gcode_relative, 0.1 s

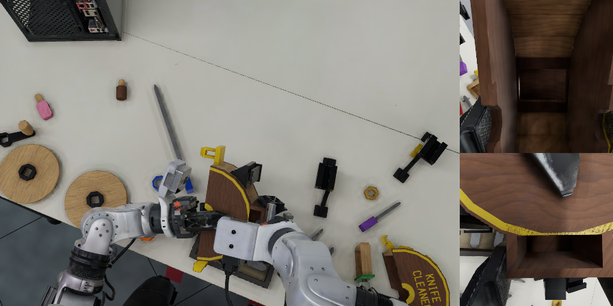R 255 -27 154, 34 42 -84, 88 18 44, 56. L 249 15 148, 36 -89 28, -47 9 88, 62. Camera 105 -38 942, 28 11 -95, 37 -93 0

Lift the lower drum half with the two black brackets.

T1 G91 G1 X0.0 Y0.0 Z0.0 A0.0 B0.0 C0.0 S15.6
T2 G91 G1 X0.8 Y2.0 Z-0.9 A0.0 B0.3 C0.6 S22.0
